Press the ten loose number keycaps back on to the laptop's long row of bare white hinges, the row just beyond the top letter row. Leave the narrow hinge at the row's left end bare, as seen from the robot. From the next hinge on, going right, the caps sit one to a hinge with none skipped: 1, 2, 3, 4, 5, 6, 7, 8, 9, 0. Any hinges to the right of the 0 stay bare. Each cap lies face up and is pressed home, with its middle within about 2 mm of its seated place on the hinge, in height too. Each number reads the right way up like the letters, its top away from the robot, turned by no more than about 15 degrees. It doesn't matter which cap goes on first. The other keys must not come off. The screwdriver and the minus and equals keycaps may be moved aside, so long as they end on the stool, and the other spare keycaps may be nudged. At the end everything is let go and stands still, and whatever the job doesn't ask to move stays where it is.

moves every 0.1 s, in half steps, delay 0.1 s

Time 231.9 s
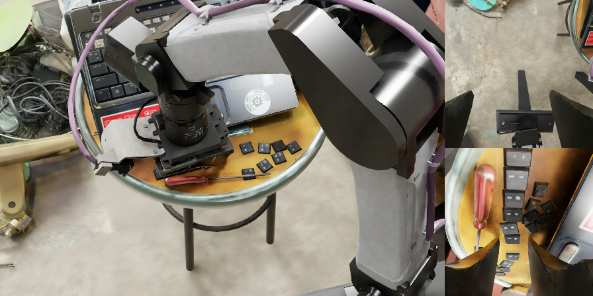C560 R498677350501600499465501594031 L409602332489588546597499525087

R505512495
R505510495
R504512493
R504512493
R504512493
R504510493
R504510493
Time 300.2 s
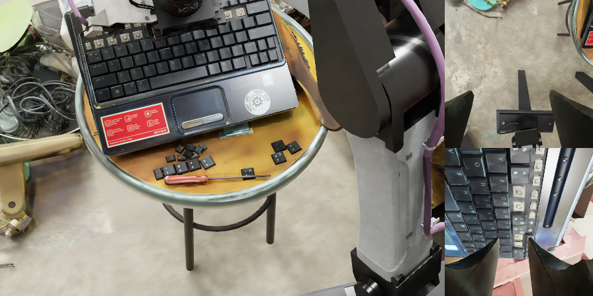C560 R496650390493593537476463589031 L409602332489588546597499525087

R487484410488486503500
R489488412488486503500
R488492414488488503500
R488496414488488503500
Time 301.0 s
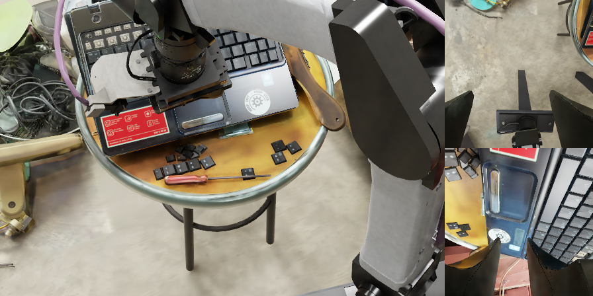C560 R497657364497598518463482591026 L409602332489588546597499525087

R487524427486488504500
R487528435486490504500
R484526446489490505500
R481514459493492506500
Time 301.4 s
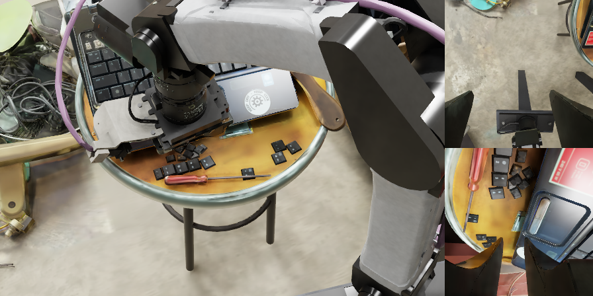C560 R498664352500600509457492590023 L409602332489588546597499525087

R481516474493492506500
R481518484493494506500
R484522488493494504500
R488522487492492502500
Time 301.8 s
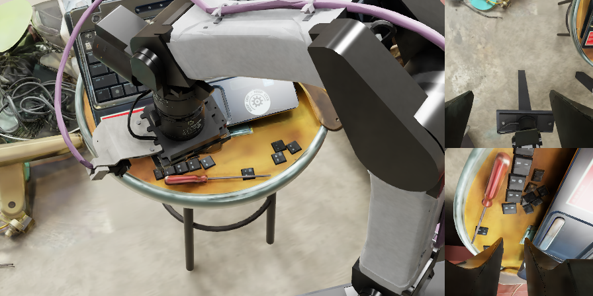C560 R497669349499600505456495589023 L409602332489588546597499525087

R487516489495492503500
R484510496497492505500
R485508500499494504500
R486510502499494502500
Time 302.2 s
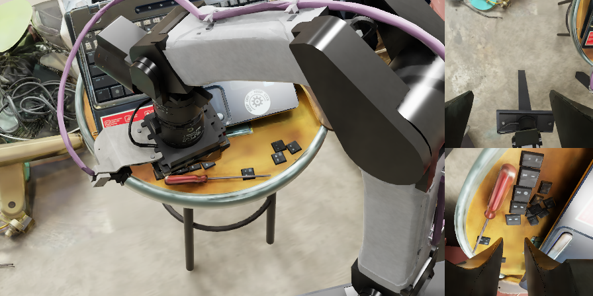C560 R496672348499600503455497589023 L409602332489588546597499525087

R488506501499494502500
R488502501499494504500
R485498504502494506500
R486496502501494504500
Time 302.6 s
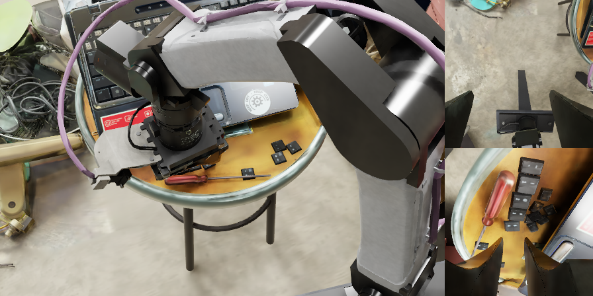C560 R496674349500600502455498589023 L409602332489588546597499525087

R487496499499494504500
R489494499499494504500
R487492499501494504500
R488492501501494504500
R490492501501494504500
R490492501501494504500
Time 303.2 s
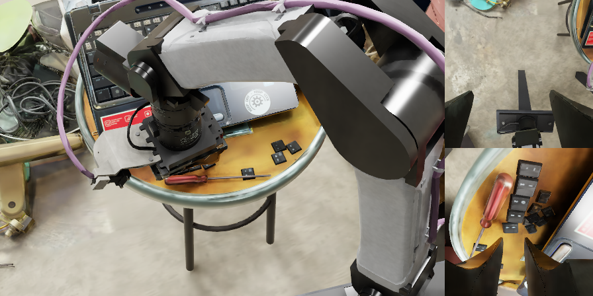C560 R496675349500600502454498589023 L409602332489588546597499525087

R490492501
R492492502
R492492502
R495492503
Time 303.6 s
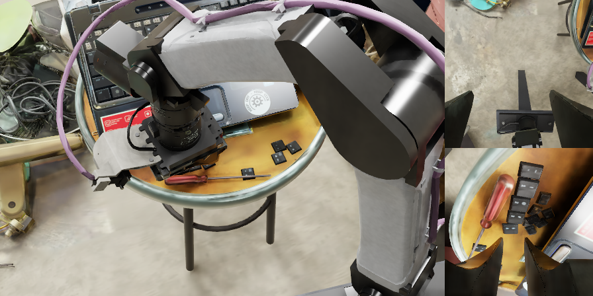C560 R495675349499600501453498588023 L409602332489588546597499525087

R495492503
R495492503
R495494503
R495494503
R495494503
R495494503
R495494503
R497496503
R496498501
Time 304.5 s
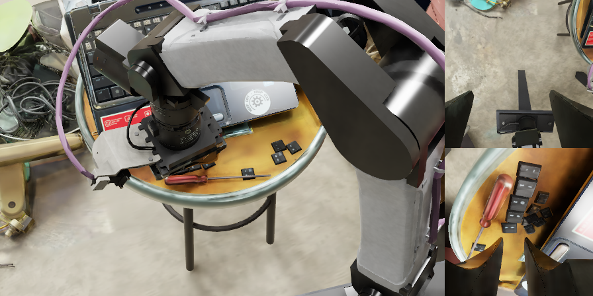C560 R495674349499600502453498588023 L409602332489588546597499525087

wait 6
R498500499
hold
hold
hold
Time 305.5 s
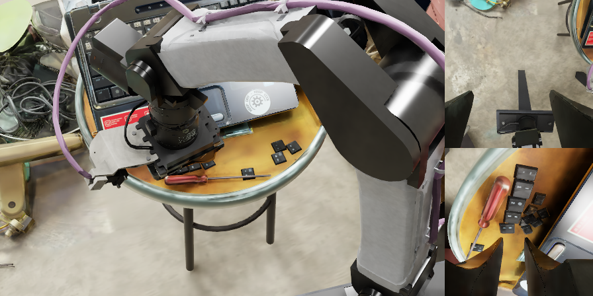C560 R494674349498600503452497588023 L409602332489588546597499525087

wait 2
R503510497497502497500
R505516497495502495500
R507522494494502493500
R509524494494502491500
R512530491491502490500
R512530491491500490500
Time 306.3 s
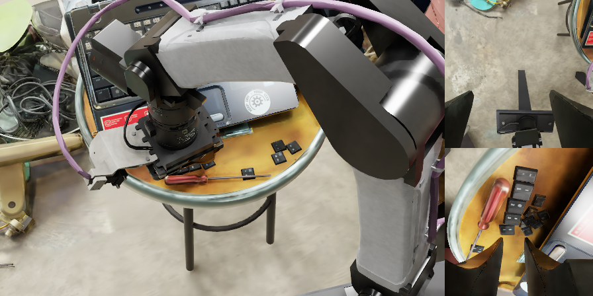C560 R494675349499600502453498588023 L409602332489588546597499525087

R512528491492500492500
R510524491494500491500
R510522491494500493500
R511520493494500493500
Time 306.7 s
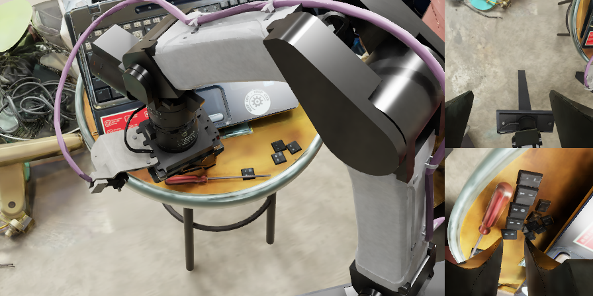C560 R495676349500600500453500588023 L409602332489588546597499525087

R511520493494500493500
R509520494494500493500
R509518494494500493500
R509518494494500493500
R509518494494500493500
R511518493495500495500
R510516491495500495500
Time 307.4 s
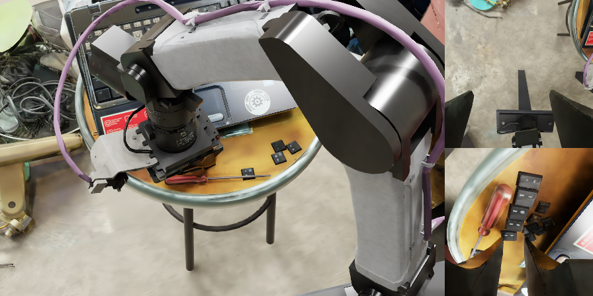C560 R494677349501600500453501588023 L409602332489588546597499525087

R510516491495500495500
R510516491495500495500
R505508497497500497500
R500500500500500500500
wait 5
R498494501501500502500
R497486503503500503500
R496482501503500505500
R496478499504500507500
R496478499504500507500
R496480499504500507500
R498480499504500507500
R498480499503500505500
R498482499505500505500
R498482499505500505500
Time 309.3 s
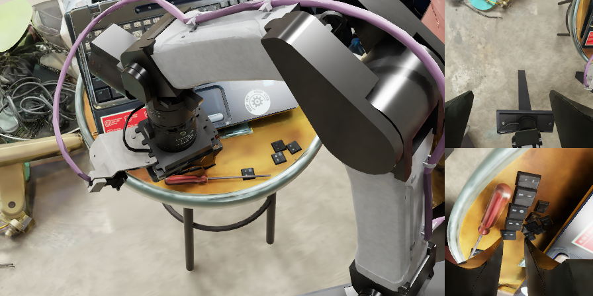C560 R494676349500600500453500588023 L409602332489588546597499525087

R499486498
R504494499
R505502497
R506504498
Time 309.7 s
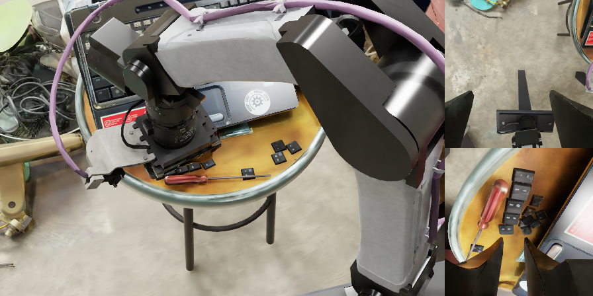C560 R493674349497600502453497588023 L409602332489588546597499525087

R504502499
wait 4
R504508499498500499500
R505516497497500495500
R507520496494500493500
R507524496494500491500
R509530494494500491500
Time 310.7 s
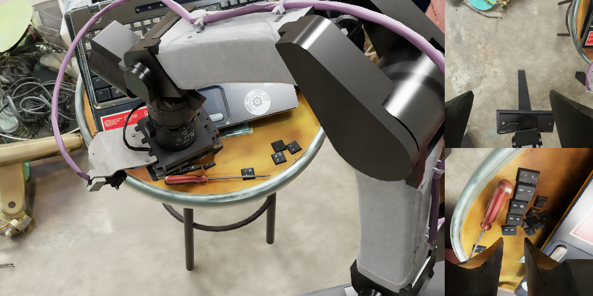C560 R494674348498600502453498588023 L409602332489588546597499525087

R511532493491500490500
R509528494494500491500
R509526496494500491500
R507522496494500493500
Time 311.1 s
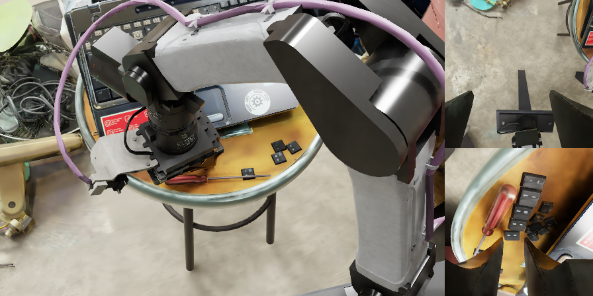C560 R495676348500600500453500588023 L409602332489588546597499525087

R507520496494500493500
R507518496494500493500
R505518497497500495500
R506518498497500495500
R507518496497500495500
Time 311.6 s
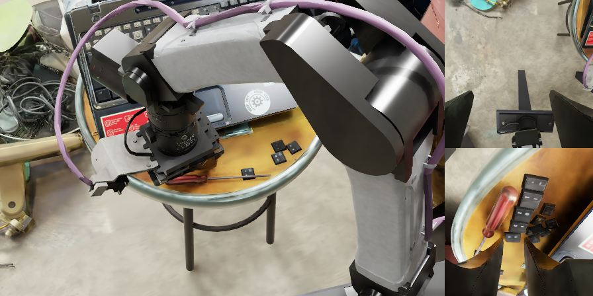C560 R495677347501600499453501588023 L409602332489588546597499525087

R505514497497500495500
R505512497497500497487
R506512498497500497487
R505512497495500497492
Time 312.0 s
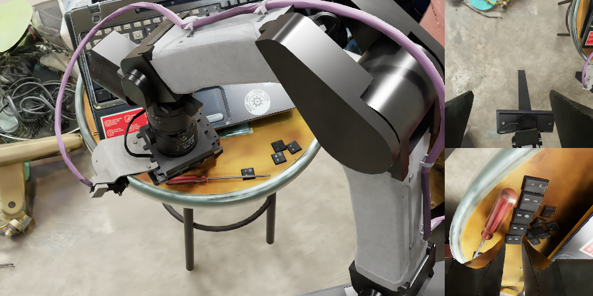C560 R495678348502600500453501588016 L409602332489588546597499525087

R505510495495500495495
R505510495495500497495
R503510497495500497495
R503510497495500497504
R503510497
R503510497
R503510497
R500502500498500499500
R498494501501500502500
R495484503503500505500
R491472506506500509500
R486432516511504510500
R478392528517508510500
R456366561527512516500
